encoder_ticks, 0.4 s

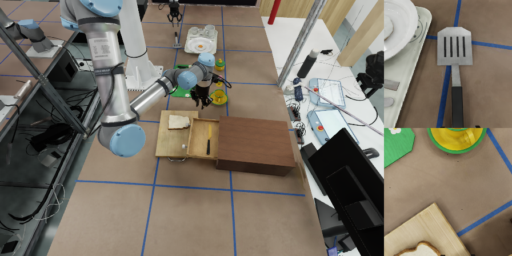R joints 46 -80 116 -94 121 -5, 415 -382 154, -4 -2 -100, 85 -53 -2, 33. L joints -16 -52 -98 -190 -100 -3, 177 598 90, 6 -41 -91, -99 -15 0, 40. Camera 400 -1124 1003, -2 57 -82, 100 5 0
2567,1135,3369,975,3430,1990,33,1865,1452,935,-112,906,2012,40

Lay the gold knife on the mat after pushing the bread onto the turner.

2745,1020,3332,1030,3504,1593,34,1865,1452,935,-112,906,2012,40
